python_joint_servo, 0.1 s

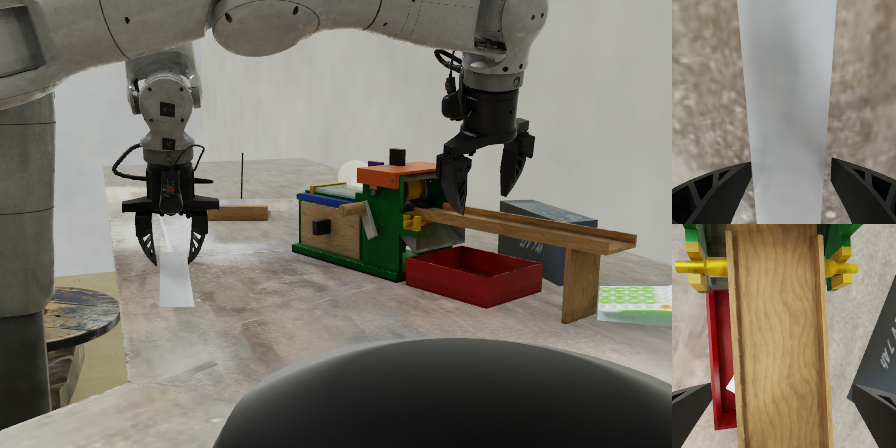R joints 15 -65 -33 -35 41 -12 78, 609 -229 142, 12 27 -96, 95 24 19, 89. L joints -48 -85 52 -132 -102 39 -6, 228 96 15, 2 16 -99, -99 15 0, 59. Camera 49 -1060 294, 37 91 -19, 93 -37 0
right.servo_j([0.256, -1.141, -0.570, -0.608, 0.712, -0.203, 1.366])
right.gripper.move(0.089)
left.servo_j([-0.839, -1.477, 0.911, -2.310, -1.786, 0.687, -0.107])
left.gripper.move(0.059)

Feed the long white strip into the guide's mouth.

right.gripper.move(0.090)
left.servo_j([-0.833, -1.481, 0.916, -2.308, -1.789, 0.684, -0.097])
